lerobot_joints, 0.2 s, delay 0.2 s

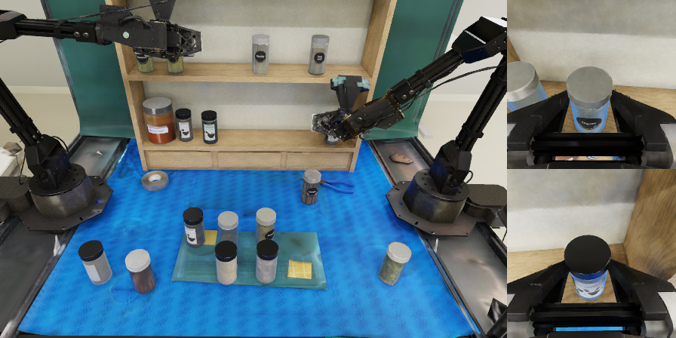R joints -8 -5 51 -73 69 131, 219 -239 155, 89 -6 -44, -7 -100 0, 41. L joints 4 -14 18 70 90 -95, 214 198 365, 93 9 -34, 10 -100 0, 41. Camera -621 5 603, 81 -1 -59, 0 -100 2
{"right_j1.pos": -7.7, "right_j2.pos": -5.5, "right_j3.pos": 50.9, "right_j4.pos": -73.0, "right_j5.pos": 68.8, "right_j6.pos": 130.6, "right_grip.pos": 66, "left_j1.pos": 4.4, "left_j2.pos": -14.1, "left_j3.pos": 18.2, "left_j4.pos": 69.6, "left_j5.pos": 89.6, "left_j6.pos": -94.6, "left_grip.pos": 66}

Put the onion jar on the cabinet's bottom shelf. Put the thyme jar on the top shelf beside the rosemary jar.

{"right_j1.pos": -7.7, "right_j2.pos": -5.3, "right_j3.pos": 50.9, "right_j4.pos": -73.1, "right_j5.pos": 68.8, "right_j6.pos": 130.7, "right_grip.pos": 53, "left_j1.pos": 4.4, "left_j2.pos": -14.2, "left_j3.pos": 18.2, "left_j4.pos": 69.6, "left_j5.pos": 89.5, "left_j6.pos": -94.6, "left_grip.pos": 54}
